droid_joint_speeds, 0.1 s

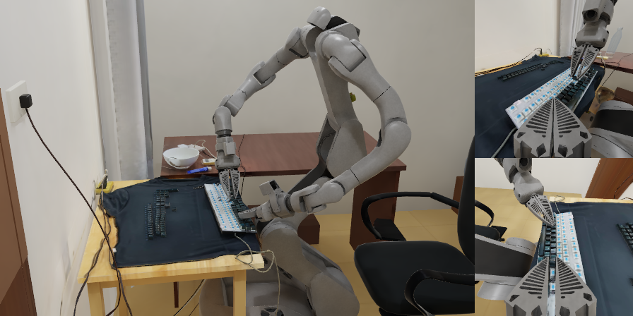R joints -37 -55 -71 -112 13 -28 44, 335 -3 60, -7 57 -82, 99 12 0, 14. L joints 114 20 -5 -98 -1 -14 -38, 313 136 42, 63 -63 -46, -71 -71 -1, 0. Camera 508 1782 874, -10 -93 -34, -99 11 0

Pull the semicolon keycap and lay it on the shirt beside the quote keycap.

[0.03, -0.01, 0.02, -0.03, 0.02, -0.04, 0.03, 0.97, 0.00, -0.02, 0.01, 0.01, 0.01, -0.09, 0.02, 1.00]
